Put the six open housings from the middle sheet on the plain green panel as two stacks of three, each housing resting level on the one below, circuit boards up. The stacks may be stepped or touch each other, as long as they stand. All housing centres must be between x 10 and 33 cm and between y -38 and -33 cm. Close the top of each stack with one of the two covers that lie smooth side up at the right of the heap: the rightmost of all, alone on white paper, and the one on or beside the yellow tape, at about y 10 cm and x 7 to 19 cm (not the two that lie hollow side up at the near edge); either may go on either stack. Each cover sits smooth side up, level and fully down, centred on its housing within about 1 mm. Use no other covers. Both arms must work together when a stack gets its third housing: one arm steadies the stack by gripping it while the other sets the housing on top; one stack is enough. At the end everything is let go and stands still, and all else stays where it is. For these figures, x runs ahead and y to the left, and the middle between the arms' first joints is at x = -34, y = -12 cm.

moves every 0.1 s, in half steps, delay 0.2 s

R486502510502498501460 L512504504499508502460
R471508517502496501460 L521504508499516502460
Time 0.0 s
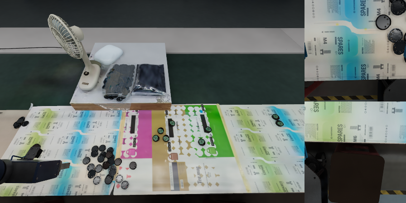C554 R634622258502596529600497503091e665600208 L419624274501596526600499499092e399602217

R444510534503494500471e494486533 L545514512495532504469
R420514551504490501488e485484546 L565520519493546507486e483470535
R409516561508488503495 L580524522491556509495e484462547
R402516563508488503500 L584528522489564509500
R399516564509488501500 L589526523489564509500
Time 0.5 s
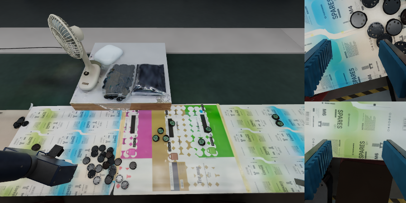C554 R620624267499595532600499509045e661598215 L432629276504598519595502467044e399599222

R398516565509488501500 L590526524489562509500
R399516564506488502500 L588526525489562509500
R399518564506488502500 L586526524490562510500
R398518565509488501500 L571520521493548507500
R399516564509488501500 L553518518495536504500
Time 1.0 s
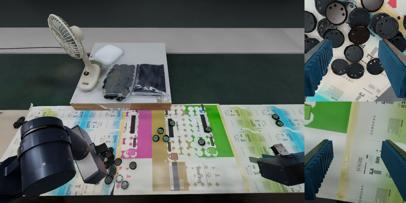C554 R592628285492592539598500519044e646597226 L456639281502600503555502417043e407590236

R399516564508488503500 L530518513499520502500
R399516564508488503500 L511516508
R401516565509488501500 L503508507
R399516564509488501500 L500498507e515512493
R399516564508488503500 L498496506e516512491
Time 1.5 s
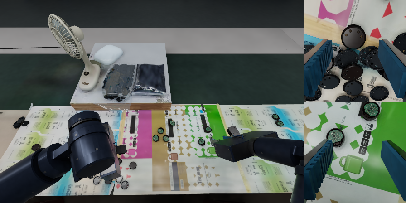C554 R565632303485588545596501529044e629593235 L466644283500600499534499406043e416587241

R399516564508488503500 L499498504
R399516564509488501500 L499496504
R399516564509488501500 L499496504
R420516551507492500500 L499498504
R436514538506492502500
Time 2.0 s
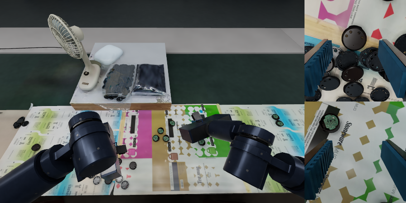C554 R537636321478584550592501539044e610584241 L466644283500600499534499406043e418588240

R465518522504494501500
R484522509 Le511508495
R495516504 Le511508495
R502506501
R504504501
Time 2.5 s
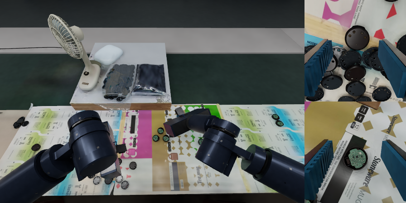C554 R525640328475582552590500543044e596577241 L466644284500600500535500406043e419589240

R504504501
hold
R502504501
hold
hold
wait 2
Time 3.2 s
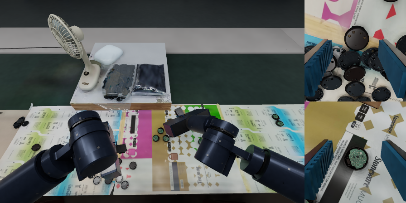C554 R525641328475582552590500544044e596577240 L466644284500600500535500406043e419589239

R500514503 L506514502
R499528504497502500500 L513526502
R496530502 L509528501
R497528500 L504528501
R498522499 L503520500
R498514499 L500514500
R500506500 L500508500
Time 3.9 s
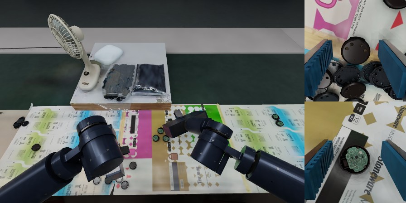C554 R525647330475582551590500543044e592576239 L468650284500600500535500406043e420591238

Le510506497
Le510504497
hold
hold
hold
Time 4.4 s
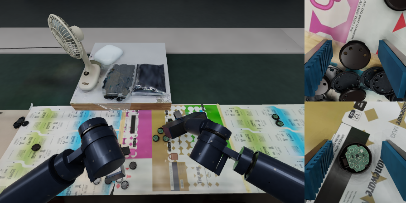C554 R525648329475582551590500543044e591576238 L468652284500600500535500406043e421592237

hold
L499502502499498502500
L497504500
L500500500
hold
L500498500
L498498499
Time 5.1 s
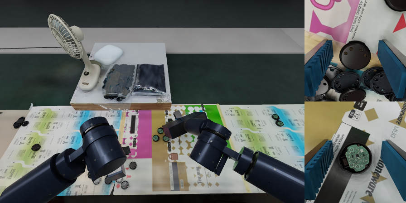C554 R525649329475582551590500543044e591576238 L468652284500600500535500406042e421592238

hold
R500500500500498500480 L500498500500500500482
R498500499500498500480 L500498500500500500482
R500500500500500500494 L500500500500500500495
R500500500500500500495
R500500500500500500495
R500500500500500500505
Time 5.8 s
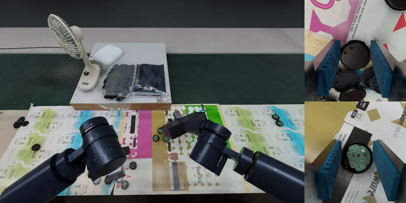C554 R524648329475582551590500544029e593577239 L468652284499600500535500406028e421592238

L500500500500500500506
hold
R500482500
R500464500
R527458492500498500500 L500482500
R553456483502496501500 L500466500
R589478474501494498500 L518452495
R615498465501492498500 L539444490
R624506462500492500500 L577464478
